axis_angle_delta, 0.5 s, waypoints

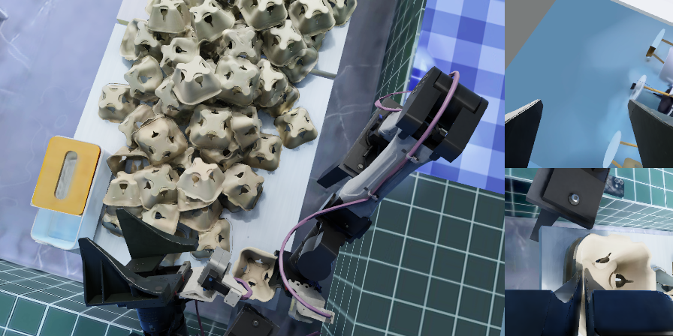R 22 124 75, -1 85 -52, 87 27 42, 2. L 275 162 429, 67 -62 40, 13 -43 -89, 86. Camera 125 58 919, 10 -14 -99, -82 -58 0

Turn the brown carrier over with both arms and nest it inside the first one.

right position: 0.0 0.0 -0.2; rotation: -0.37 0.77 -0.52 0.8; gripper: 0.0
left position: 0.1 0.0 -0.2; rotation: 0.61 0.64 -0.48 0.3; gripper: 8.7
